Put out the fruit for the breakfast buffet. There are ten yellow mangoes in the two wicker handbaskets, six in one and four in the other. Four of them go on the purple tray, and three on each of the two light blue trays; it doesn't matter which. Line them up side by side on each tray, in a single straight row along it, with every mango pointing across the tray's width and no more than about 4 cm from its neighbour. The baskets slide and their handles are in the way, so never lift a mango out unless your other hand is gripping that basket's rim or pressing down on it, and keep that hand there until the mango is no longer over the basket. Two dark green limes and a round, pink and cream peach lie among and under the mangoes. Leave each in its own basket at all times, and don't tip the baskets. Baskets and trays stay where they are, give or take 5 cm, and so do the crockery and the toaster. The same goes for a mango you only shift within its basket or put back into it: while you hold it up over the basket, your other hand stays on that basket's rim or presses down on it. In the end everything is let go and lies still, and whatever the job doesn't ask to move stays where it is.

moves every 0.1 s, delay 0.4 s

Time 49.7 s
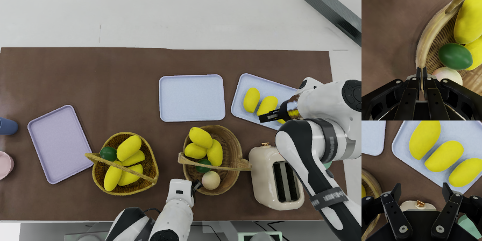C581 R587678281496600507595501532076e599584160 L516698216524595522570467563006e426587126

R436491476490470501500
R436501477489470503500
R436509479489471504500
R441522480490473504500
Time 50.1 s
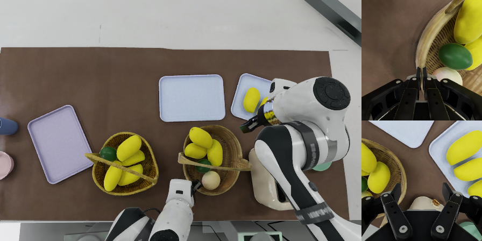C581 R565672274494600499581506559076e596584159 L516698216524595522570467563006e426587126

R445530480490475504500
R463529484492482502500
R478523490494489501500
R492514496497495500500
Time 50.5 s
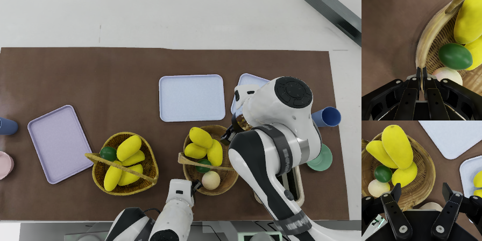C581 R545672265491599489558514581076e592585162 L516698216524595522570467563006e426587126

R498507500
R500502501
hold
hold
